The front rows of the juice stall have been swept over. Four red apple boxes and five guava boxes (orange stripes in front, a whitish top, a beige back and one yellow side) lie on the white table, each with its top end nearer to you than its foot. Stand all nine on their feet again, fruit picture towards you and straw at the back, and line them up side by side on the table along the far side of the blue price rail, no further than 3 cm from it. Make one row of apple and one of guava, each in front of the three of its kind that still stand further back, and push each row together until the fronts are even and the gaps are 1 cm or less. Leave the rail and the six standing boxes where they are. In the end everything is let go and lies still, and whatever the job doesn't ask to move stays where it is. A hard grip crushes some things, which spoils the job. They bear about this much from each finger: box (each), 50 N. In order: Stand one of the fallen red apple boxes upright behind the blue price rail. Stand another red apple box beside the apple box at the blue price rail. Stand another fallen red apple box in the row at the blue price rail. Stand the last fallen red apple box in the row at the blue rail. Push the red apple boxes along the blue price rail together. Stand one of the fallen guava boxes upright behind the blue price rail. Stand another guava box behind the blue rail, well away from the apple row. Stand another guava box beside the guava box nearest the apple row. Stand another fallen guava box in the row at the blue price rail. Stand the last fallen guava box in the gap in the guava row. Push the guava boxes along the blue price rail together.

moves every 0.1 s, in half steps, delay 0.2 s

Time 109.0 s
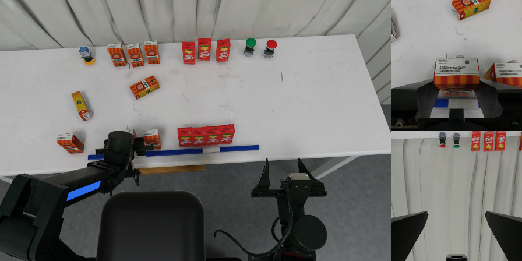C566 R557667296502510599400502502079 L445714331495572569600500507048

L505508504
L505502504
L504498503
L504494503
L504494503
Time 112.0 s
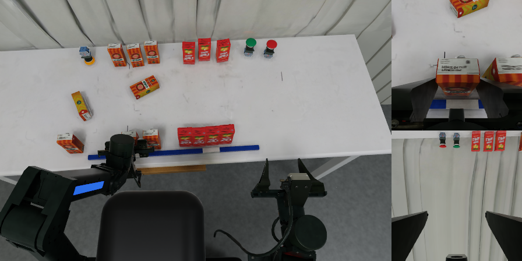C566 R557667296502510599400502502079 L446717331496571571600499506056

L502422487
L500418487
L481444503
L464468521
L452490533
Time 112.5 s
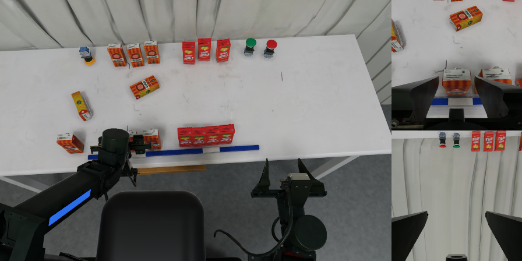C566 R557667296502510599400502502079 L446701329497570571600499505056

L451498540497500499500
L454504541496498500506
L454506541496496500506
L452508541497492499507
L452510541496490497500
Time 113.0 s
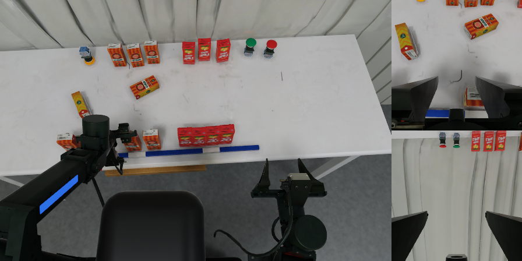C566 R557667296502510599400502502079 L434700337494572569600500509059

L452510541495486498500
L451512540494482497500
L450516538494478497500
L447518537492474498500
L447518537493470499500
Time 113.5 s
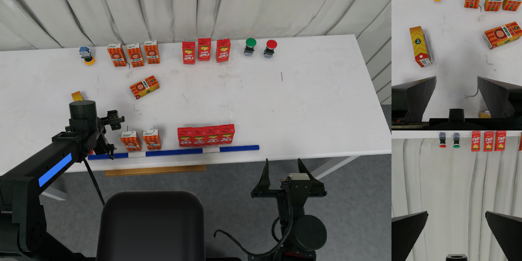C566 R557667296502510599400502502079 L423703346488575565598499519064

L447520537493468499500
L448522534492468498500
L446524531492470498500
L447526528495480498500
L452526525497488499500
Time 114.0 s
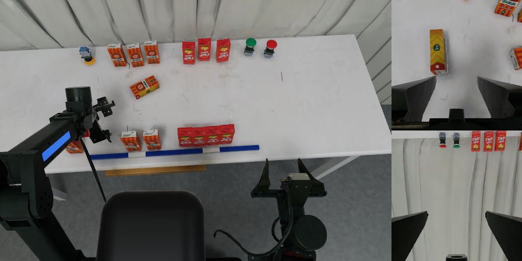C566 R557667296502510599400502502079 L411708356476579556592499540064

L466518521
L475514518
L479512516
L480512513
L483510511
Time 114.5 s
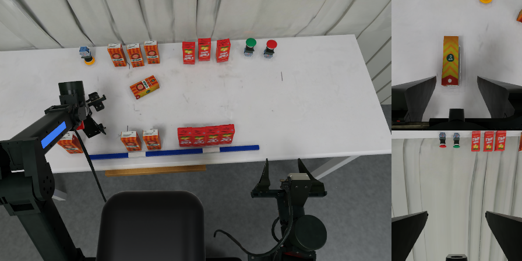C566 R557667296502510599400502502079 L402713360472580553588500548064

L486508512
L486506512
L488506511
L488508511
L491508509
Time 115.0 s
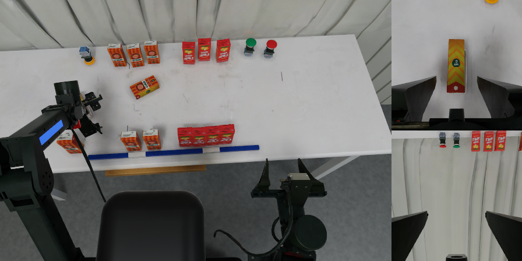C566 R557667296502510599400502502079 L398715362472580553588500548064

L494504506
L498500505
L498498505
L498498505
L498500505
hold
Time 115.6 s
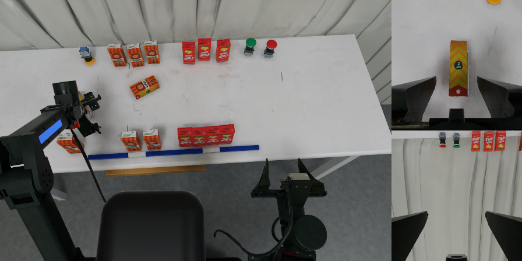C566 R557667296502510599400502502079 L397716363472580553588500547064

hold
hold
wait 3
L500510500
L500522500
L499532498
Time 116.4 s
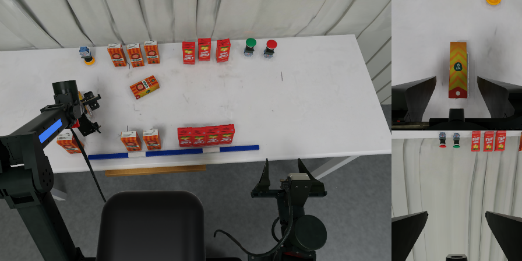C566 R557667296502510599400502502079 L397717363472580553588499547064

L501536497
L500534496
L501530497
L501524497
L502518495
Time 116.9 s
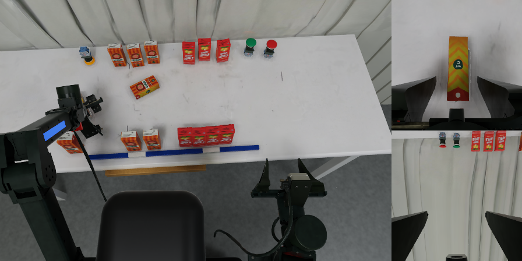C566 R557667296502510599400502502079 L397723364472580553588499547064

L502514495
L502512495
L502508495498500501460
L502506495498500501460
L502506495498500501463
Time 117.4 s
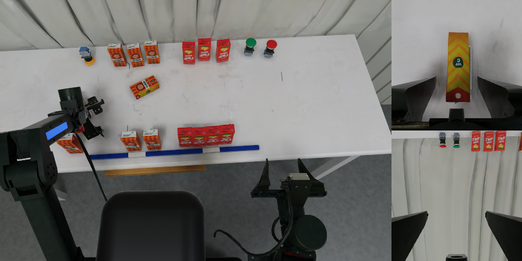C566 R557667296502510599400502502079 L397726364472580554588499547057

L502506495498500501482
L502506495498500501485
L503504496497500499485
L503504496497500499485
L502492495
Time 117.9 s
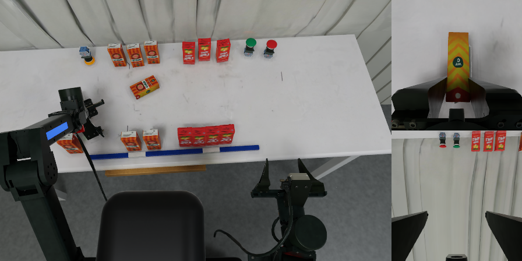C566 R557667296502510599400502502079 L396726364471579554588500547029

L503478496
L510460490492494489490
L519448485489486479490
L526444484488480473490
L528446485489478470490
L527458479485478467490
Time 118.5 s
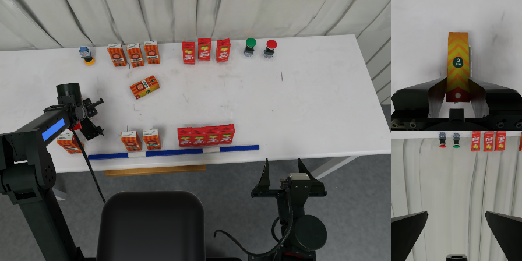C566 R557667296502510599400502502079 L399722360476586545586497552029

L528464476485478467490
L528468476485478467490
L526468477485476467490
L526470477485476467490
L529476473484478466490
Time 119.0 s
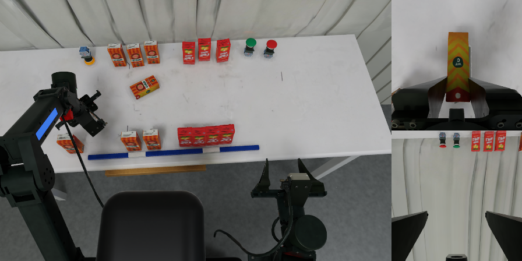C566 R557667296502510599400502502079 L406715355492595529574486566028

L530482471482478466490
L531482472481478465490
L532482471483478464490
L532484471483478464490
L533482473484478466490
